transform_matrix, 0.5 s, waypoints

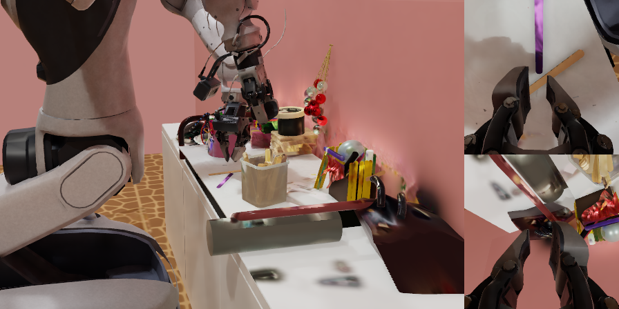R 358 -260 216, 24 -15 -96, 50 86 -1, 20. L 351 25 45, -14 -24 -96, -86 51 0, 16. Camera 49 -1295 466, 22 93 -29, 97 -23 0
right matrix: -0.829 0.504 0.242 0.358 0.481 0.864 -0.148 -0.260 -0.284 -0.007 -0.959 0.216; gripper: 0.020
left matrix: -0.488 -0.861 -0.142 0.351 -0.827 0.508 -0.239 0.025 0.279 0.001 -0.960 0.045; gripper: 0.016

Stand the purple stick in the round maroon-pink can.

right matrix: -0.834 0.504 0.226 0.359 0.486 0.864 -0.131 -0.266 -0.261 0.001 -0.965 0.222; gripper: 0.021
left matrix: -0.491 -0.859 -0.144 0.350 -0.826 0.512 -0.237 0.020 0.277 0.002 -0.961 0.038; gripper: 0.015
